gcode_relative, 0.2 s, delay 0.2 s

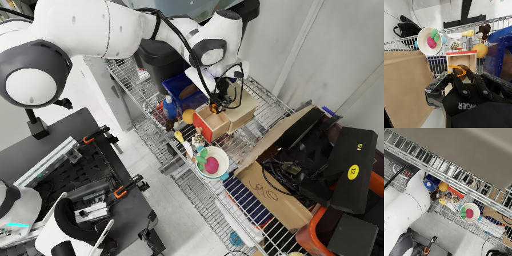R 730 -83 157, -12 -12 -98, 6 99 -13, 36. Camera 367 -444 855, 30 42 -86, 81 -58 0

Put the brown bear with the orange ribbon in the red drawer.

G91 G1 X0.5 Y-0.6 Z-3.6 A-0.1 B-0.2 C0.0 S35.9
